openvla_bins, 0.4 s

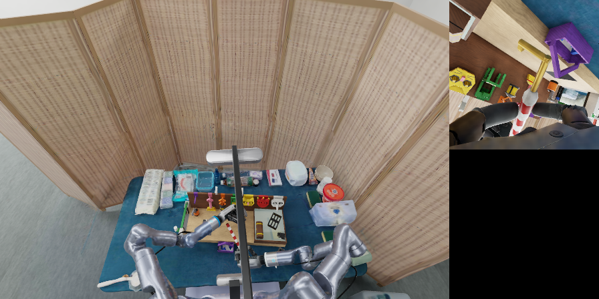R 75 482 1057, -29 -31 91, -76 65 -2, 13, tips -10 103 112, -23 123 133, -28 81 85, -45 82 78, -63 85 73. L 106 340 1068, 97 18 -17, 24 -51 83, 18, tips -6 94 116, 14 116 145, 16 84 79, 34 90 74, 51 88 66. Camera 1252, -2 -69 -73

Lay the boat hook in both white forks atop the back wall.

102 134 137 107 139 97 0 128 128 128 128 128 128 128 128 128 128 128 128 128 128 128 88 144 126 149 114 156 61 128 128 128 128 128 128 128 128 128 128 128 128 128 128 128
